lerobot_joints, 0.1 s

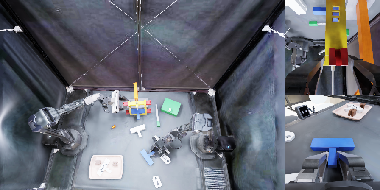R joints -13 20 56 -57 -56 14, -75 -91 13, -55 70 -45, 79 62 -1, 18. L joints 43 -6 30 127 -36 73, 217 76 198, 7 -77 -64, 100 9 0, 42. Camera -241 -32 1236, 45 1 -89, 2 -100 0
{"right_j1.pos": -12.7, "right_j2.pos": 19.6, "right_j3.pos": 55.8, "right_j4.pos": -57.2, "right_j5.pos": -55.8, "right_j6.pos": 13.8, "right_grip.pos": 30, "left_j1.pos": 42.8, "left_j2.pos": -6.1, "left_j3.pos": 29.9, "left_j4.pos": 127.0, "left_j5.pos": -36.0, "left_j6.pos": 73.3, "left_grip.pos": 70}

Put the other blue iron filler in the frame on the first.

{"right_j1.pos": -12.6, "right_j2.pos": 14.3, "right_j3.pos": 56.3, "right_j4.pos": -59.6, "right_j5.pos": -53.3, "right_j6.pos": 19.1, "right_grip.pos": 0, "left_j1.pos": 42.8, "left_j2.pos": -6.1, "left_j3.pos": 29.9, "left_j4.pos": 127.0, "left_j5.pos": -36.0, "left_j6.pos": 73.3, "left_grip.pos": 1}
